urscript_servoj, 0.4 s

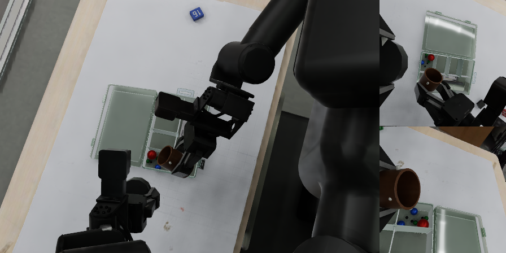R joints -14 -31 70 -107 -80 16 -37, 244 79 97, 33 58 -75, 26 -82 -51, 50. L joints -57 72 -80 -133 44 53 -28, 297 179 222, 0 -42 -91, -97 -21 10, 59. Camera 176 216 1103, 7 -22 -97, -96 -29 0
servoj([-0.2456, -0.5421, 1.2217, -1.8676, -1.4046, 0.2784, -0.6446]) # right
rq_move(136) # right
servoj([-0.9978, 1.2604, -1.3915, -2.3138, 0.7602, 0.9251, -0.4951]) # left
rq_move(114) # left

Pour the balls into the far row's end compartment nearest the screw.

servoj([-0.3368, -0.6420, 1.2941, -1.9447, -1.1984, 0.3357, -0.5564]) # right
rq_move(184) # right
rq_move(160) # left
